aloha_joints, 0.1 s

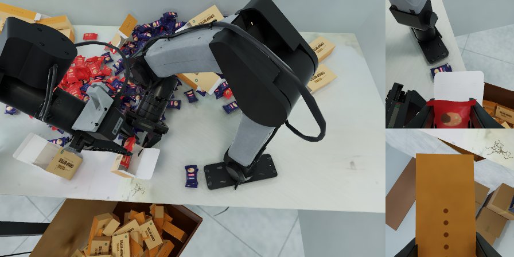R joints 43 92 56 -63 -61 43, 72 -131 137, -66 58 -48, -33 -79 -52, 40. L joints -77 122 123 -50 29 29, 42 -151 241, -34 -66 -67, -89 46 0, 29. Camera -121 -246 599, 43 -7 -90, -18 -98 -1
[-1.345, 2.127, 2.140, -0.881, 0.499, 0.510, 0.29, 0.750, 1.612, 0.972, -1.101, -1.067, 0.753, 0.41]

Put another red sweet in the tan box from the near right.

[-1.365, 2.147, 2.107, -0.806, 0.531, 0.515, 0.18, 0.750, 1.612, 0.972, -1.101, -1.067, 0.753, 0.39]
